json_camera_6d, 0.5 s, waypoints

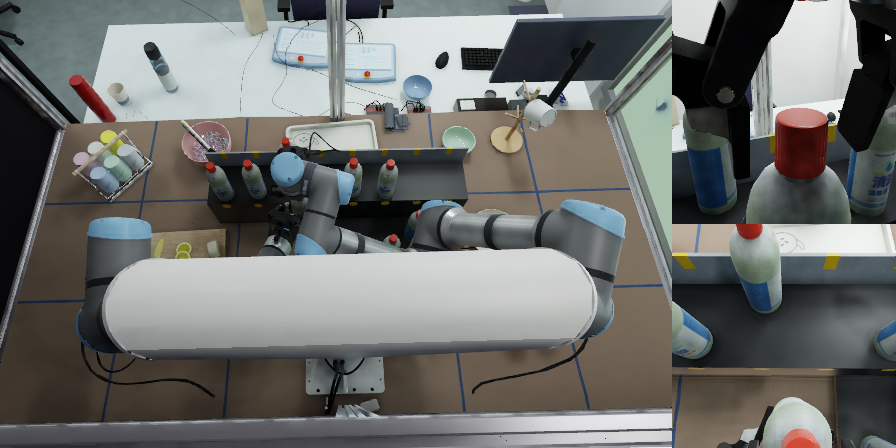R -112 -85 1240, 0 14 99, 100 -2 0, 58. L -109 -64 1312, 31 -69 65, 94 30 -14, 59. Camera 1496, -1 -39 -92
{"right": {"position": [-0.112, -0.085, 1.240], "rotation": [-0.019, -0.990, 0.138, 1.000, -0.018, 0.003], "gripper": 0.058}, "left": {"position": [-0.109, -0.064, 1.312], "rotation": [0.103, -0.660, -0.744, 0.944, 0.300, -0.135], "gripper": 0.059}}

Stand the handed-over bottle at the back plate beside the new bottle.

{"right": {"position": [-0.035, -0.101, 1.204], "rotation": [-0.019, -0.990, 0.139, 1.000, -0.020, -0.001], "gripper": 0.058}, "left": {"position": [-0.110, -0.064, 1.312], "rotation": [0.101, -0.660, -0.744, 0.945, 0.299, -0.136], "gripper": 0.019}}
